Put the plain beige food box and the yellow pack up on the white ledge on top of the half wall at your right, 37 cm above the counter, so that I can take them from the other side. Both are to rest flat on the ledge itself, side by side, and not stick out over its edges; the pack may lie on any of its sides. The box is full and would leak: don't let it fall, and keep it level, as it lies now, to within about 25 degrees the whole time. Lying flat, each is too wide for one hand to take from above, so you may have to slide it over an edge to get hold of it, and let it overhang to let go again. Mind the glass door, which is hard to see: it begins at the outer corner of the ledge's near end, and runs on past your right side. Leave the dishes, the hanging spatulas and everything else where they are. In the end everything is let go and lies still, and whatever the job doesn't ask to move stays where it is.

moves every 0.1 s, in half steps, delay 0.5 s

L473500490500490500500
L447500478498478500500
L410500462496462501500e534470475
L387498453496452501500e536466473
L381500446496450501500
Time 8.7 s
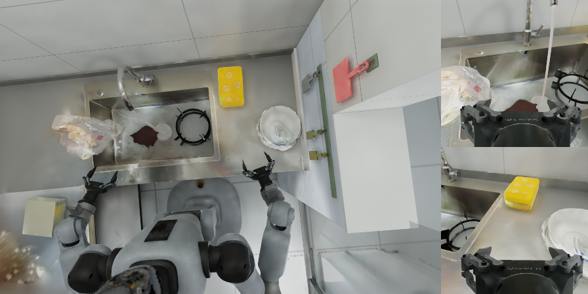C586 R525767260471558577593499536102e534727115 L358764245515557581599499483102e371718096

L381500446496448501500
L383498446498448502500e535512501
L387494445500448502500e522510503
L393498434498448502500
L398498433500448502500
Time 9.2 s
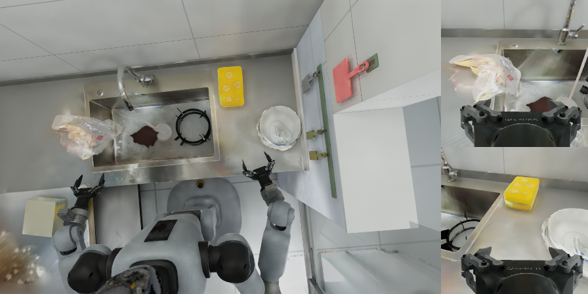C586 R525767260471558577593499536102e534727115 L334764235487560579598499518102e379716093

L406496431501448504500e522522513
L412498424501448504500e523526517
L425500420503448505500
L427498419505448505500
L434498416507448506500e519534527
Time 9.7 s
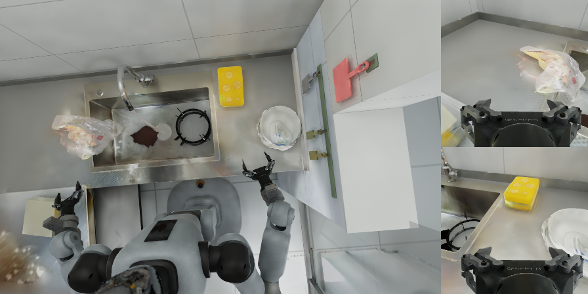C586 R525767260471558577593499536102e534727115 L305764219451561562578500562102e390723095

L437498413505448507500e502524521
L446504419503452507500
L449502432505456505500
L466504450503470503500e474508507
L476502468502482502500e461482479
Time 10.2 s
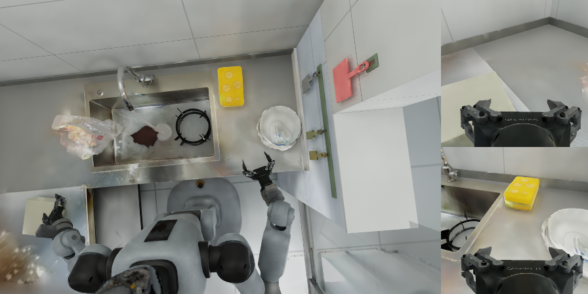C586 R525767260471558577593499536102e534727115 L284763198424556533540501592102e397732102

L489502483498494502500
L498504498
hold
hold
hold
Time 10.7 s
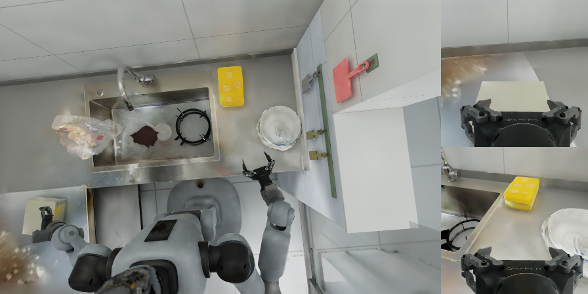C586 R525767260471558577593499536102e534727115 L274763182415552508509500600102e396738107

hold
L475506501501500496500
L450510504500500492500
L409510503498498489500e389490505
L385516502499498485500e362474505
L373518493495498485500
L377526492495498485500
L400540497498498489500e407460515
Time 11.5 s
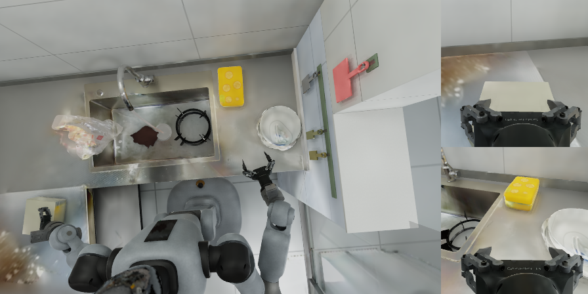C586 R525767260471558577593499536102e534727115 L269764182416554507509500600102e386736106

L428560493500496492500e429452499
L455570488497498495500
L471564494
L484546497e474474496
L489524502e471466492
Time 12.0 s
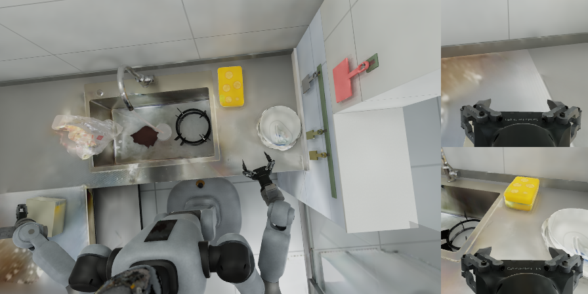C586 R525767260471558577593499536102e534727115 L243769185423563507509499600102e361733110

L493508496
L498506498
L519500498
L539500498
L570500499
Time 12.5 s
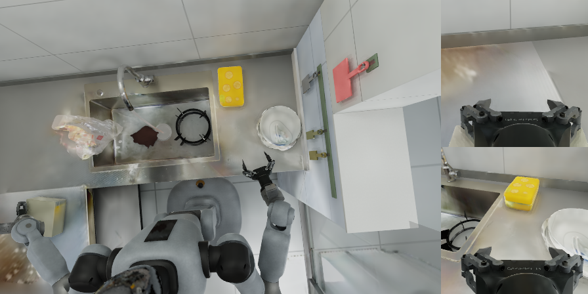C586 R525767260471558577593499536102e534727115 L233782184425565506508500600102e351726110

L593502497e545486463
L602504499e550484460
L602502499
L602502499
L602502499
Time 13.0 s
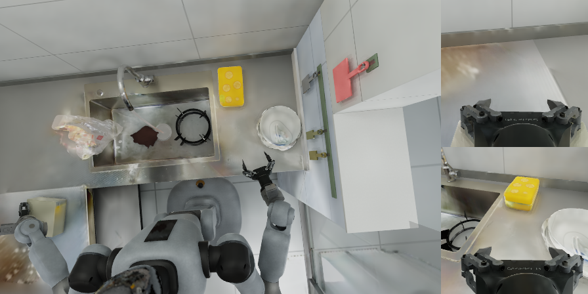C586 R525767260471558577593499536102e534727115 L238782183424565506507500600102e353724108

L596502500
L588502500
L563502501
L540502503e503476486
L520502502e490478490
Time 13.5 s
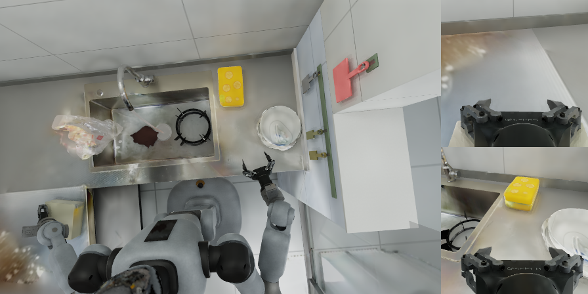C586 R525767260471558577593499536102e534727115 L264782180424565505507500600102e367721099

L510504502
L504504501
L504504501
L504504501
L504504501
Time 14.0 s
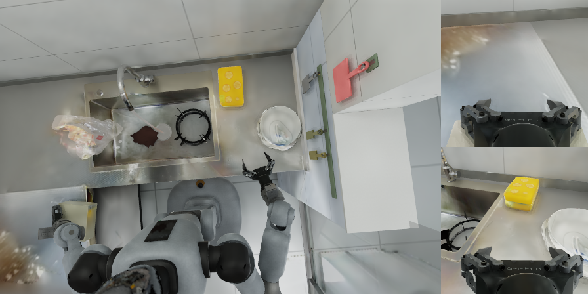C586 R525767260471558577593499536102e534727115 L277782180424565506508500600102e374718095

L504502501
L504502501
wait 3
L498474500
L496444501
L499406506491508514500
L508390510482518527500e480440477
L526416514475524531500e480432477
L534442515472526535500
L543460517472526533500
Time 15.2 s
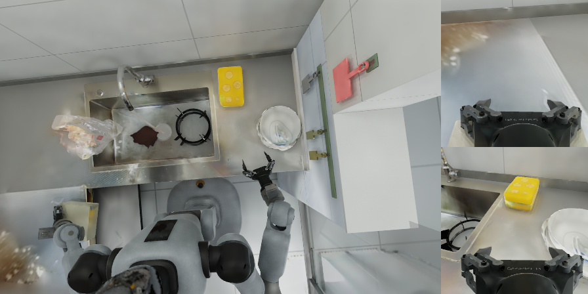C586 R525767260471558577593499536102e534727115 L278779180426567506508500600102e373714093

L542462513472526533500
L547466512473530531500
L551470511471530531500
L558476508473532529500e504452489
L563480510476534528500e517450487
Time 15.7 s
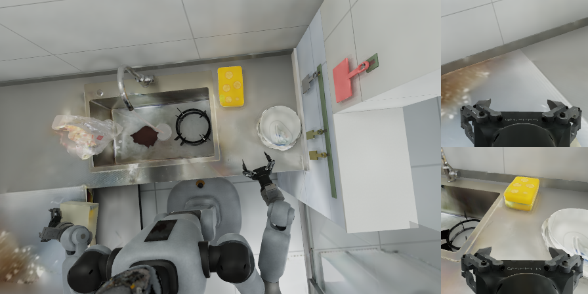C586 R525767260471558577593499536102e534727115 L283762181413548508522525594102e370703089

L569490501474536525500
L573494501475538523500
L580502501475540521500e514440493
L584504502475540519500e522446492
L584514491475538519500
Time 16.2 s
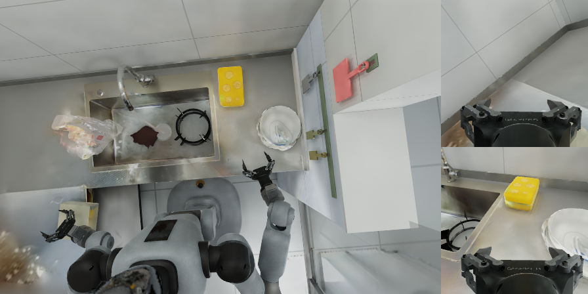C586 R525767260471558577593499536102e534727115 L297753185406525525535555576102e368689087

L583514493475540521500
L567538472472532527500e517492496
L553556452471524533500e537522488
L527586424469508538500
L505600411470496543500
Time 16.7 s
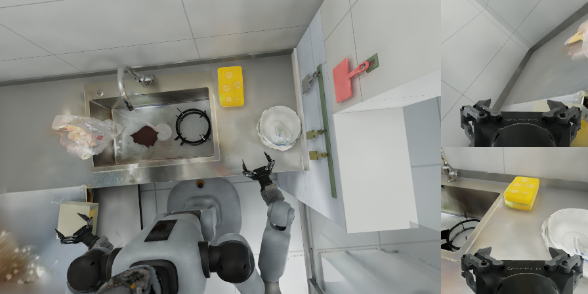C586 R525767260471558577593499536102e534727115 L318753186417515553543578546102e370675085

L498600414473494541500
L497592420476496538500
L496564442482498527500
L495542464488498516500
L497514487496500509500
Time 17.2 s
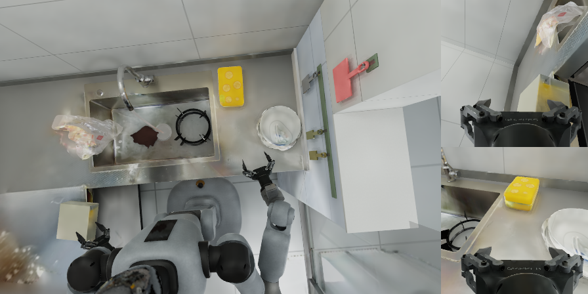C586 R525767260471558577593499536102e534727115 L333769173424508564521597513102e377680084

L496502499
L496496501
L495494503
L497494505
L497494505
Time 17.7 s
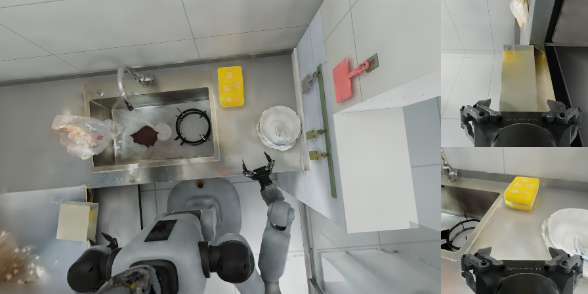C586 R525767260471558577593499536102e534727115 L333784160421501562501600500102e385696084

L497496503
hold
hold
hold
hold
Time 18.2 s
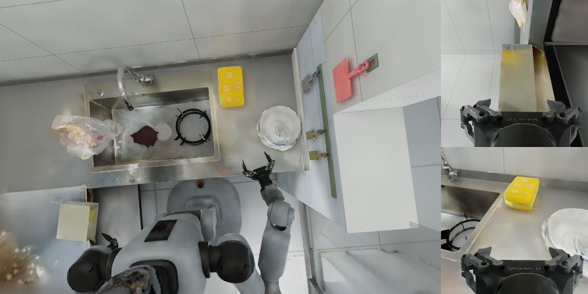C586 R525767260471558577593499536102e534727115 L333783160422501562500600500102e386697084

L485498511
L473498523
L457496540
L447496546
L459494536
L477496524
L487500512500500500460
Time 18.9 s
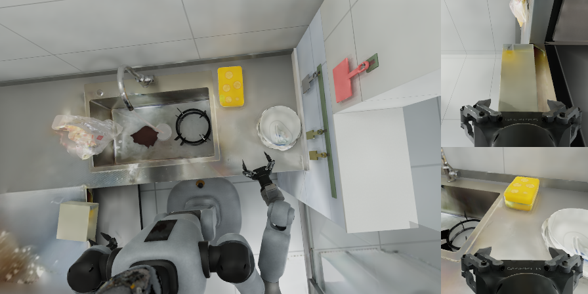C586 R525767260471558577593499536102e534727115 L331783161422500562500600500102e385697085

L490500508500500500460
L495502503500500500460
L498498502500500500460
L498498502500500500460
L500498502500500500460
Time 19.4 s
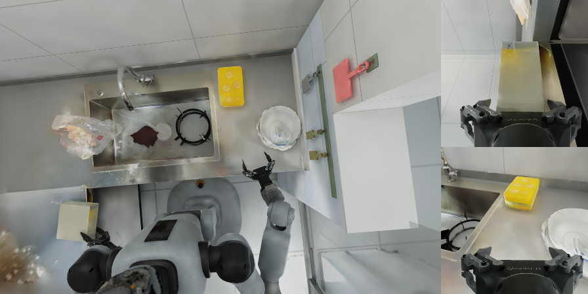C586 R525767260471558577593499536102e534727115 L322782169422500562500600500098e380699086

hold
hold
L500486502
L500474500
L498448508
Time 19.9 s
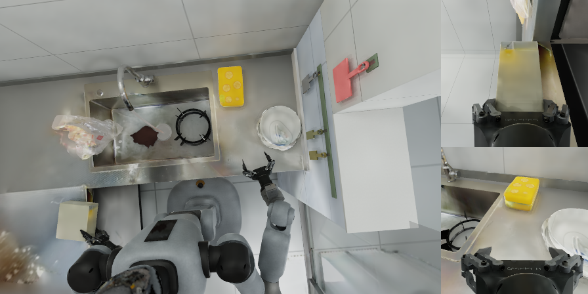C586 R525767260471558577593499536102e534727115 L321782170421500562500600500078e380698086

L496428518
L497420534
L497424542
L499444535e507470495
L499462522e511482496
L499482506
L500492502
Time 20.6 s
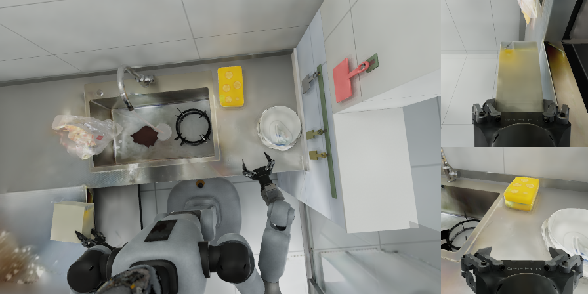C586 R525767260471558577593499536102e534727115 L320772171421501562501600499078e379691084

hold
hold
hold
hold
L521494517500508500490
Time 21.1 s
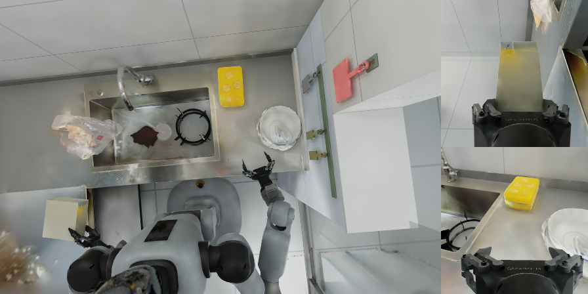C586 R525767260471558577593499536102e534727115 L320763177422500562501600500078e378684084

L542490532502518500490
Re524478495 L576486555502532500490
Re530472494 L597482570502542500490
R499504496 L604482576504544499490e468486507
L604482576504546499490e472492508
R482490496498500510500 L603484573502546498490
R465480490495498522500e528472496 L603480573502546498490
R440464485492496535500e530468494 L604480576503548497490
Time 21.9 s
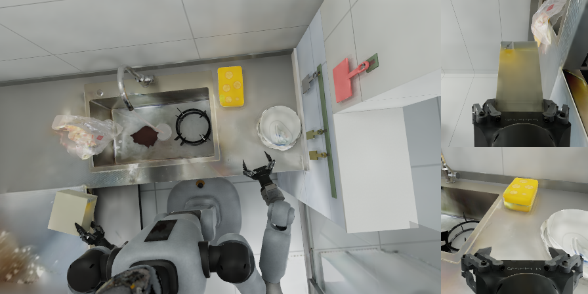C586 R525767260472558577593498536102e536725115 L334760188437499577500600501078e372682085

R427462476489494543500 L606480576503548497490e434508529
R421456477488494547500 L606478576504548499490e435516535
R423454479488496547500e515482497 L604474578506548499490
R424454484488496547500e533470499 L604474578504550499490
R423466477484494546500 L604474578504550499490
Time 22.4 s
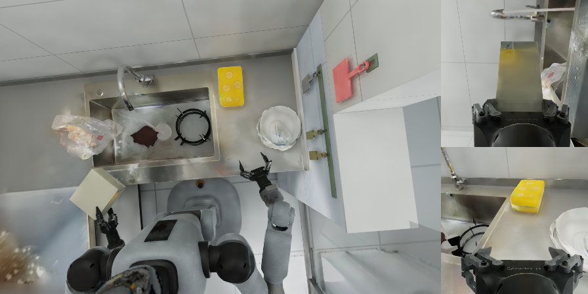C586 R517763258461555574592515537102e538722114 L362755207475497597501600503078e358682090

R426470482482492545500 L604470578506550499490
R427474486478490544500e576460529 L604468578506550499490
R433480490475490542500e589462544 L602468577504552499490
R436484492473488541500 L598468578504552501490
R441490498471486539500 L586466574503552503490
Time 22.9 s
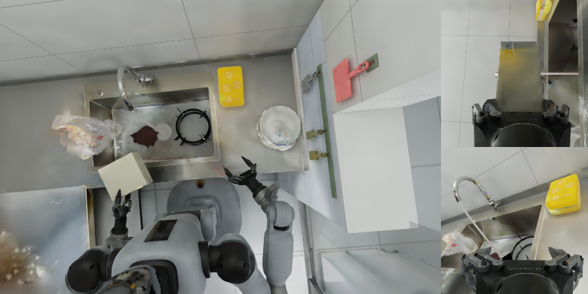C586 R495750253436539566574556538102e544719115 L390752226520496598503600504078e339687103

R445490507469486538500e583486581 L579466568502552500490
R447494507468484536500e583486591 L555472559501552504490
R448500505468484534500 L531476554501550506490
R453500508471486533500 L510482547498546508490
R456498507471486531500e557486596 L499484541498542508490
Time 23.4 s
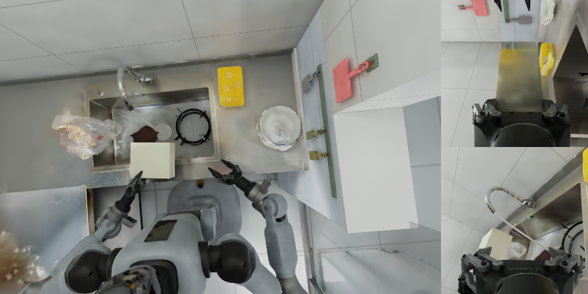C586 R478741251418521553540587528102e559715125 L415745246563494578505600503078e321698126

R470504506480490518500e556468584 L493490531499526506490
R482514500486492507500 L493492525499514504490e493500541
R494510501491498504500 L498500508498506502490e492490527
R500510500e513484515 L497500505
R500508500e514482513
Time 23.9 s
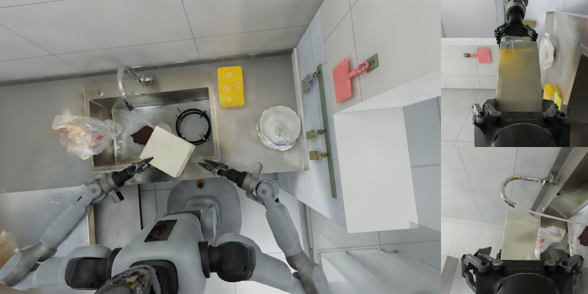C586 R465735253408501538504600507102e572716144 L425739257591499541501600500078e313704150

R500512498
R500510498
R502510498
R502508498
R500504500
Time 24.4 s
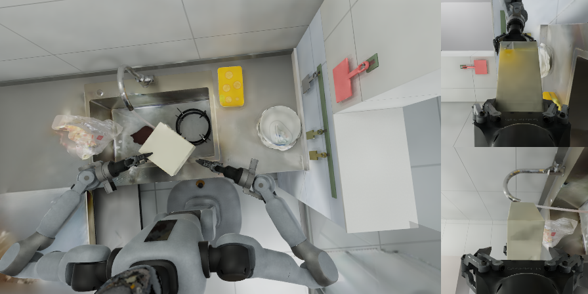C586 R463735254406499535500600503102e578713154 L424738260594501535499600500078e312705157

hold
hold
hold
R487502503
R474502509
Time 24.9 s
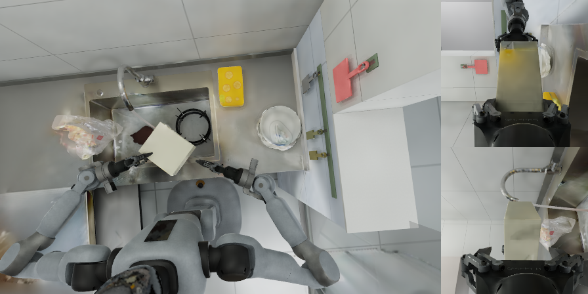C586 R463736253406500535500600501102e579712154 L424738260593500535500600500078e312705157

R454496515e513506556
R439494520e510514568
R436498513
R442494514
R461492512e493526533
R476490509e505504534
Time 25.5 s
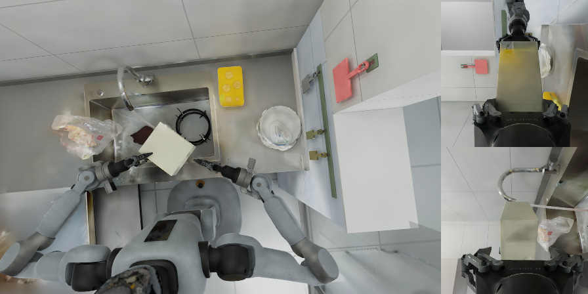C586 R459738255407501536501600500102e579714157 L424738260593500536500600500078e312705157

R485496503502498498460
R489498502500498500460
R494496501500500500460
R496496501500500500460e504494509
R498496500500500500460e506492510
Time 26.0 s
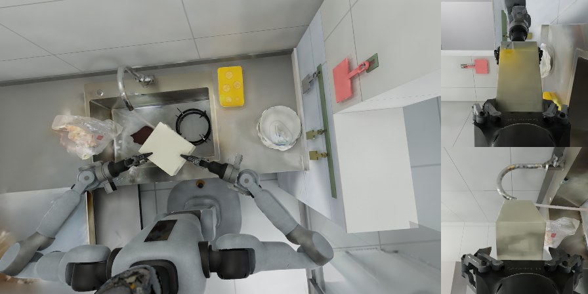C586 R447738259407500536501600500102e578721167 L424738260593500536500600500078e312705157

R498498498500498500460
hold
hold
hold
hold
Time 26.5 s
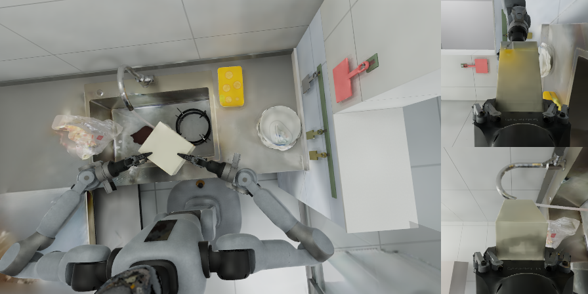C586 R445737259407501536501600501078e578720170 L424738260593500536500600499078e312705157

L500500500500500500524
L500500500500500500524
L500500500500500500522
R501494504 L495506503500500500508
R501494504 L495506503
R502494502 L497506503
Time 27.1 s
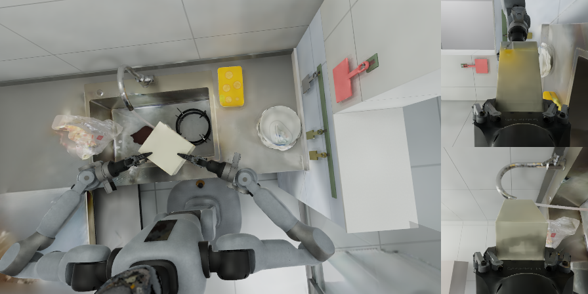C586 R445738259406501535502600501078e579720171 L424738260593500536500600499080e312705157

R502496502
hold
hold
hold
R513492515500512500490 L483500492
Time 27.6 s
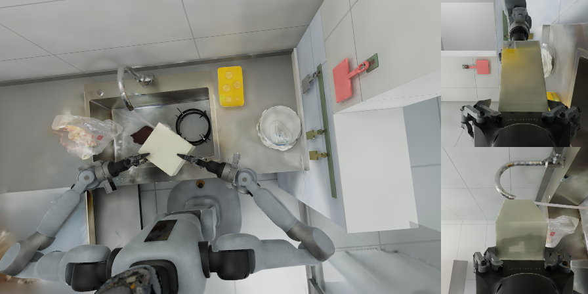C586 R445738259406502535502600500078e579720171 L424737260594499535501600500102e311705157

R528486531502522500490 L466500487
R544480542501536496490 L438506483500494502500e470384518
R558476555501546496490 L421506479500488502500e467324556
R558470553501546496490 L423516477497482503500
R558472553499548496490 L428522481495476503500
R558468553501550496490 L457516483496482499500e511404580
R554468553503548497490 L476510487498490500500e511442562
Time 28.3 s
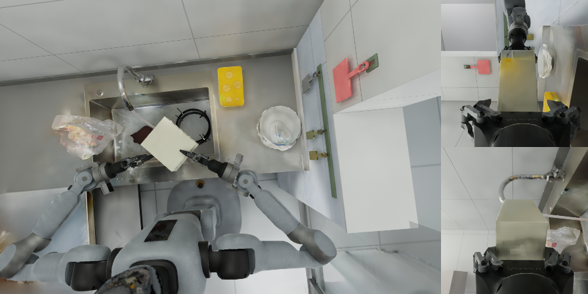C586 R451735267414502551503600501078e579718167 L417737258593498537502600501102e310694160

R554466555503548497490 L496504491
R555466557503548497490e440586495
R554460553504548499490e425598504
R557460549504550499490
R559458539504548499490
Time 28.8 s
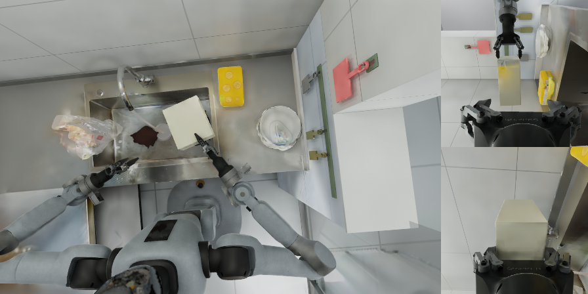C586 R467729282442505581508600499078e577719160 L402740255586499552500600500102e307663174

R560454533504548499490e384598524
R565454522504548499490e361598509
R571458511506550501490
R577460494506550499490
R576458481506548499490e351550497
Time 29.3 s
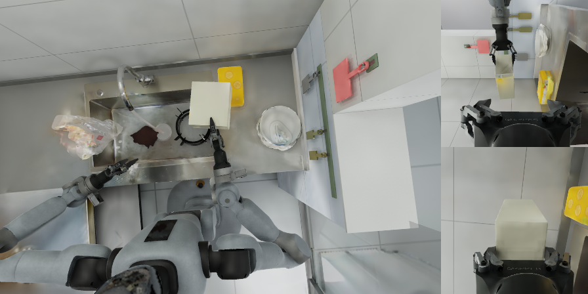C586 R486722297490505599512599496078e557742161 L401740254585500552500600500102e308661177

R580456460506548499490e353536481
R588462443504550501490
R584460432506546501490
R581456425506544499490e442504502
R583458420506544499490e457504509
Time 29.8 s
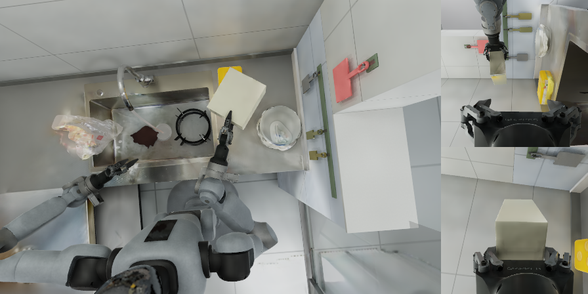C586 R506709298535498594513599497078e529759165 L401740254585500552501600500102e308661177

R578452425509542498490
R580454423508544500490
R582454422509544498490e497508553
R583452428509542498490e502506556
R586454433507540497490
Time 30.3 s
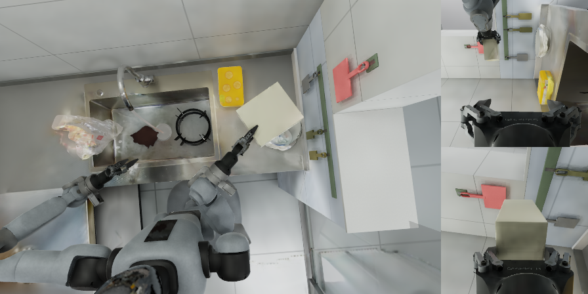C586 R529698280571494570513599496078e505763164 L401740254585500552501600500102e308661177

R592460450506530501490
R599468466505524505490
R599476488503514505490
R596486508503504507490
R592492520500498508490
